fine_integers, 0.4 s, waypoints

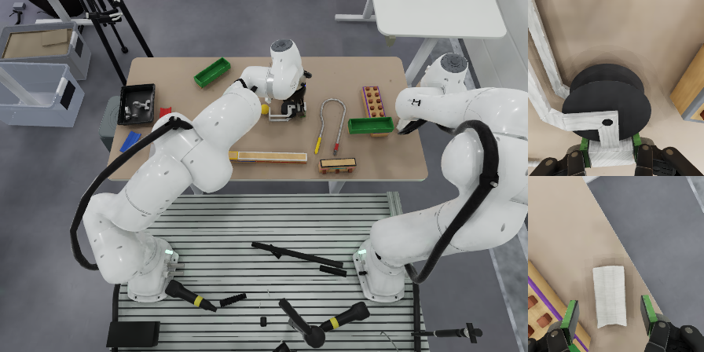R 506 -553 73, 23 -12 -97, -47 -88 0, 68. L 561 -148 14, 0 -28 -96, 100 0 0, 41. Camera -192 -1 1043, 41 1 -91, 0 -100 -1
50559,-55253,7273,29609,-7483,3922,6805,56068,-14823,1441,20651,20743,-2912,4068

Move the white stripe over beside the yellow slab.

52206,-56041,1942,29556,-7585,3912,6829,56068,-14823,1441,20642,20734,-2897,48
